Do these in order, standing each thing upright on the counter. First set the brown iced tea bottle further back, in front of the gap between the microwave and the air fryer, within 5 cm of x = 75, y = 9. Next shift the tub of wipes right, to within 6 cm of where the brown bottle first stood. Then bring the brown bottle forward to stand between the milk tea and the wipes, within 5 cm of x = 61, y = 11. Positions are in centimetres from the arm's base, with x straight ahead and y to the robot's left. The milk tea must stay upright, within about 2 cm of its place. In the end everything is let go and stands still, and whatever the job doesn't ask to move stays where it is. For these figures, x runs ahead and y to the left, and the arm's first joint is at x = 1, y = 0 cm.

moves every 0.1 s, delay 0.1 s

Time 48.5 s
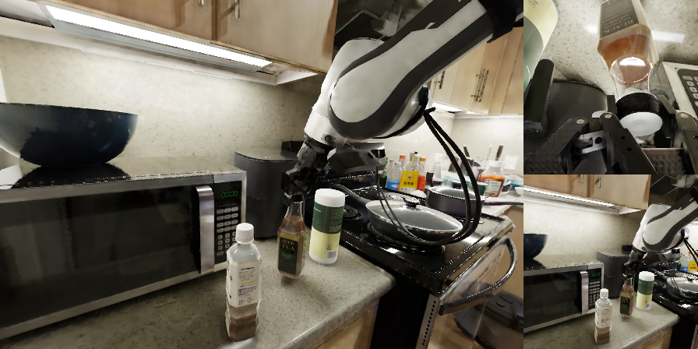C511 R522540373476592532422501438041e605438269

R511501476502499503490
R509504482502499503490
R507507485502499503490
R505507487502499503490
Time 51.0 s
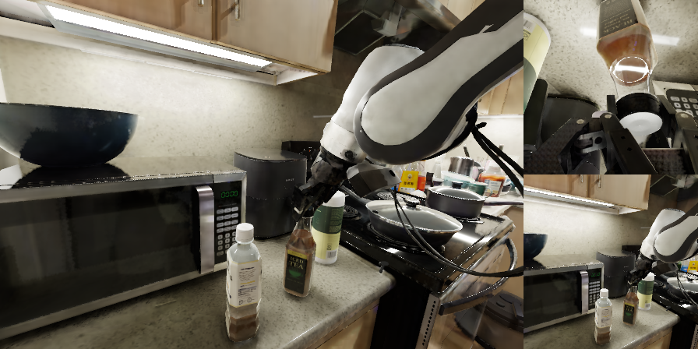C511 R526545364473590533423500436041e608436263

R501501499499500499540
R502502500499500499538
R502503500499501499529
R503503500499501499519
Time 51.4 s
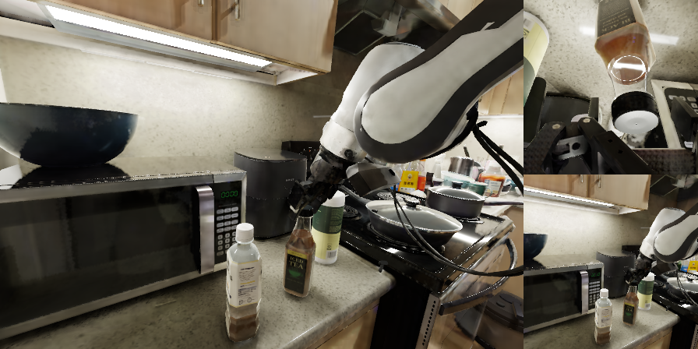C511 R525545364473590533423500436078e608436263

R502503500499501499510
R502502501
R501501502
R501500502
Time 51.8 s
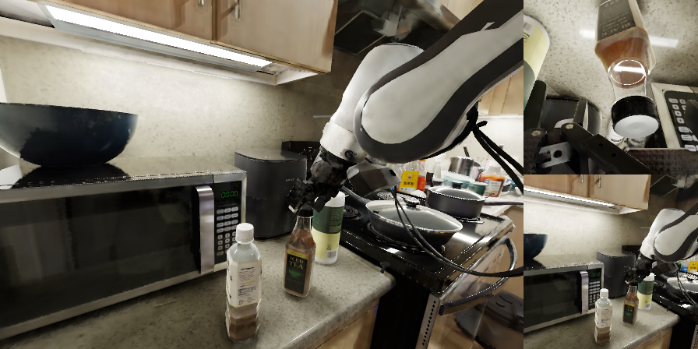C511 R526545364473591532423500436088e608436263

R501500502
R500500502
R500500502
R500500502
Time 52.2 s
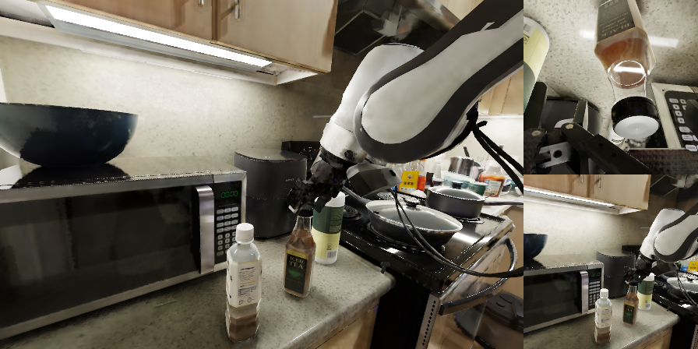C511 R526545364473591532422500437088e608436263

R500500502
R503492499
R505484496
R510467490
R514452484
R518442479
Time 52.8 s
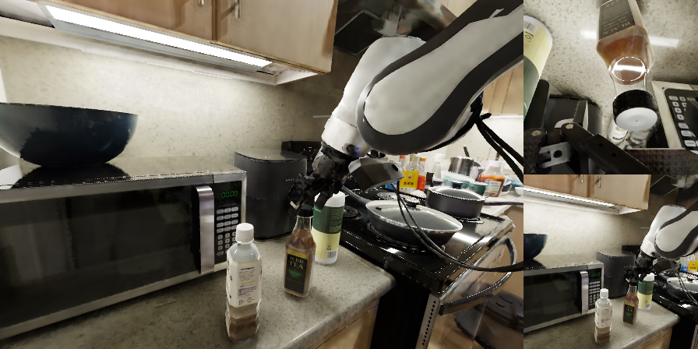C511 R527541363474591532422500437088e610435260

R520438475
R518448475
R515461477
R510480482
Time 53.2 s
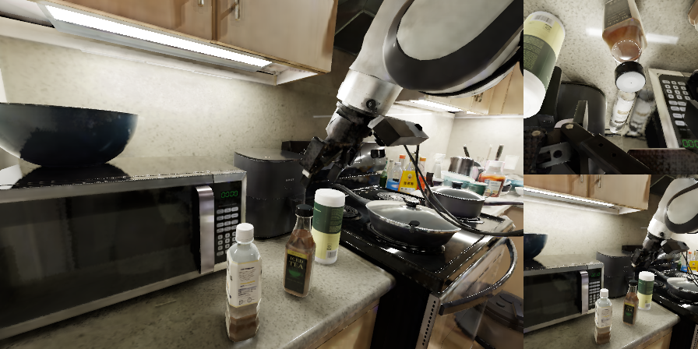C511 R531524359475591534422502438088e617432249

R505494487
R502502491
R500504494499498502500
R499503495499498502500
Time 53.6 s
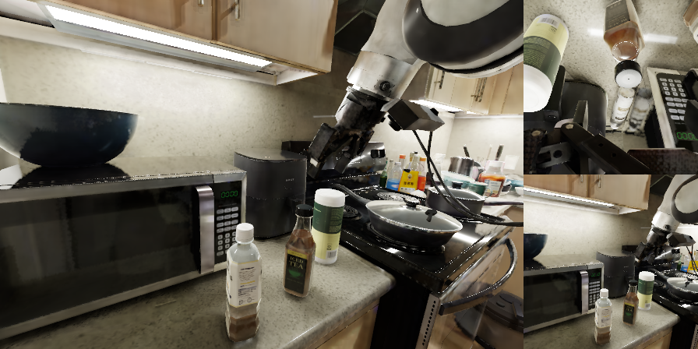C511 R533520356476591534422502438088e620432245

R499502495499498502500
R499501496
R499500497
R499499498
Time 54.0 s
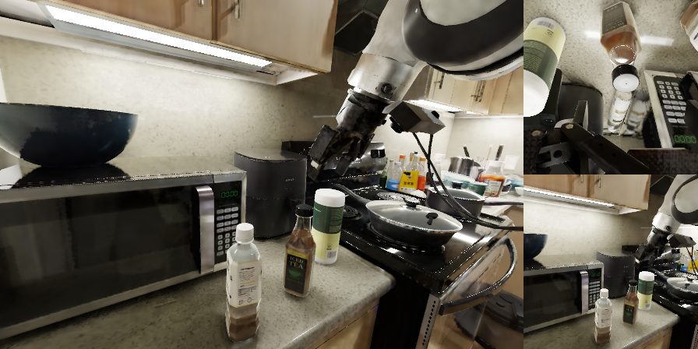C511 R533521355474591532422501437088e620432245

hold
hold
hold
hold
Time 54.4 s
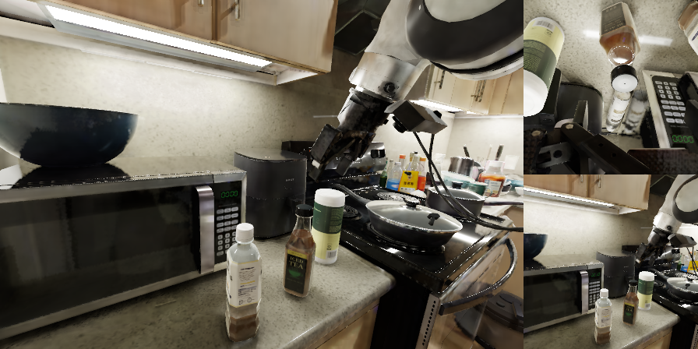C511 R533520355474591533423501437088e620432244

hold
hold
hold
hold
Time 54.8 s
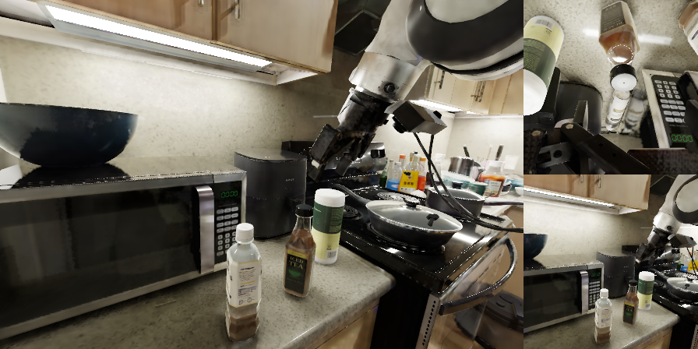C511 R533520355474591533423500436088e620432244

hold
hold
hold
hold
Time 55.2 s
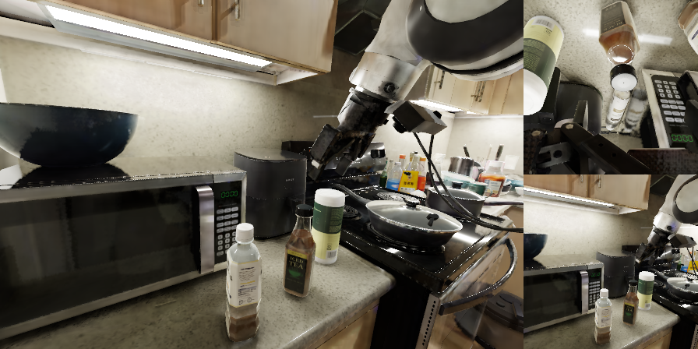C511 R533520355474591533423500436088e620432244

hold
hold
hold
hold
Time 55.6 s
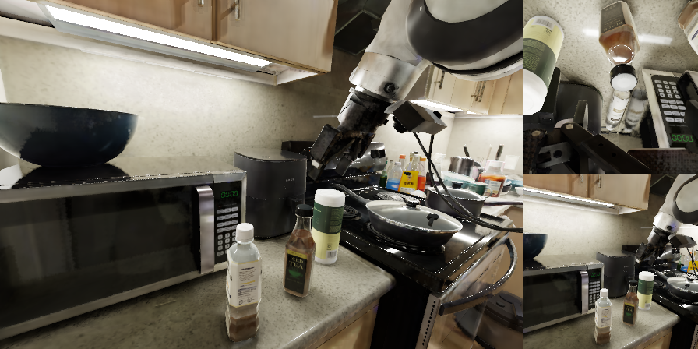C511 R533520355474591533423500436088e620432244

hold
hold
hold
hold
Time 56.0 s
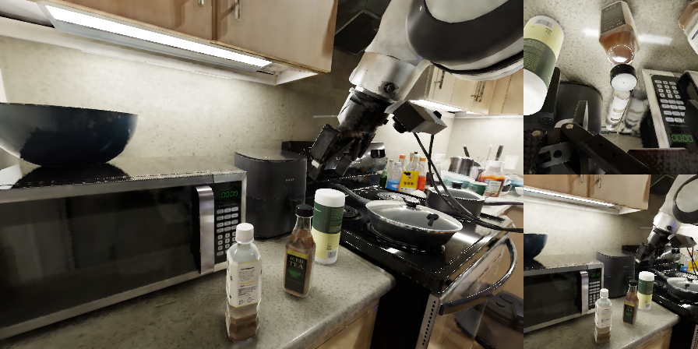C511 R533520355474591533423500436088e620432244

done
